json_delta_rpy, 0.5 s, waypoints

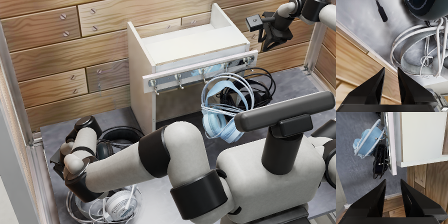R 528 -290 411, 25 26 -93, 97 -6 24, 35. L 459 386 98, -5 16 -99, -65 -75 -9, 31. Camera -433 366 1235, 67 -23 -71, -33 -94 0

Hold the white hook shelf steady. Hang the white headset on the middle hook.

{"right": {"position": {"x": 1.3, "y": 3.8, "z": 4.0}, "rotation": {"roll": -0.8, "pitch": -1.0, "yaw": 1.8}}, "left": {"position": {"x": 0.1, "y": -1.0, "z": -3.5}, "rotation": {"roll": 0.0, "pitch": 0.0, "yaw": -0.3}, "grip": 0.36}}
